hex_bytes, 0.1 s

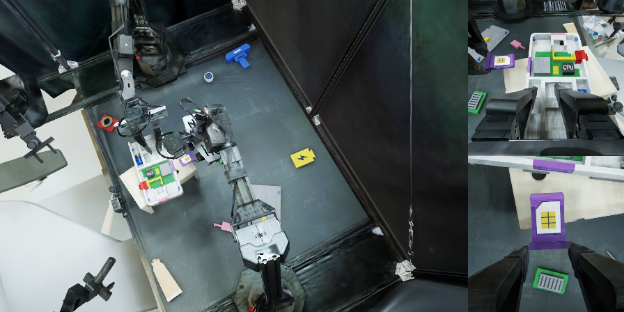R -115 865 278, -34 92 -20, -50 1 87, 33. L -235 856 294, 29 58 -76, -93 -1 -37, 22. Camera 1037, 0 95 30, 100 0 0

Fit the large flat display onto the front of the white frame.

800800800800800800FFF7E97FA81C800800800A01
